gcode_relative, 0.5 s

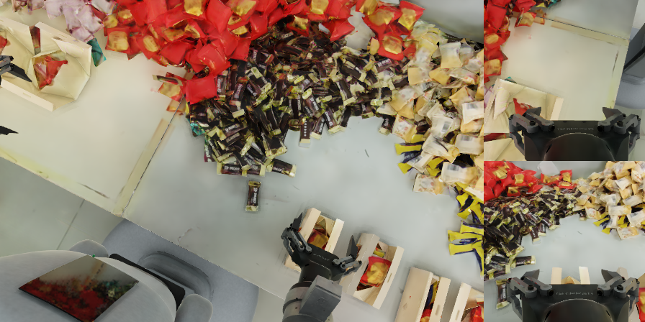R 291 -257 112, 72 2 -70, 3 -100 0, 101. L 233 359 142, 7 -25 -97, -96 -28 0, 102. Camera 211 -116 960, 14 7 -99, 44 -90 0

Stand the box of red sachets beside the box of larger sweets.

M2
